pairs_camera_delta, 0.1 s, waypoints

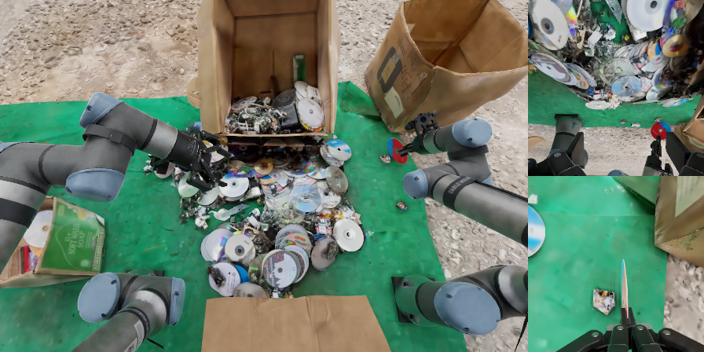R 547 -106 894, 3 2 100, 90 -43 -1, 3. L -99 -15 622, 68 34 65, 6 -91 40, 87. Camera 895, -2 -40 -92

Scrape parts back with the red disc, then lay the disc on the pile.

R: position x=-39 y=+16 z=-4 rotation rx=+0.2 ry=+0.2 rz=-0.4 grip=-3 | L: position x=+0 y=-1 z=+0 rotation rx=+0.3 ry=+0.4 rz=+0.2 grip=+1
